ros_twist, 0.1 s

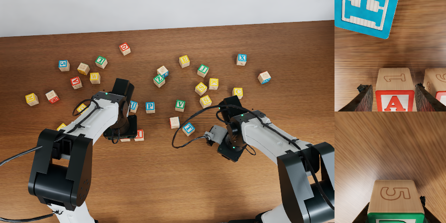R 248 -185 25, -2 0 -100, 82 -58 -1, 29. L 316 156 26, -3 0 -100, 1 -100 0, 41. Camera 36 15 924, 37 -1 -93, -5 -100 -1

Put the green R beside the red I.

right_twist: {linear: {x: 0.036, y: 0.017, z: 0.166}, angular: {x: 0.03, y: -0.02, z: -0.06}}
right_gripper: {position: 0.019}
left_twist: {linear: {x: 0.039, y: -0.008, z: 0.127}, angular: {x: -0.02, y: -0.09, z: 0.00}}
left_gripper: {position: 0.040}
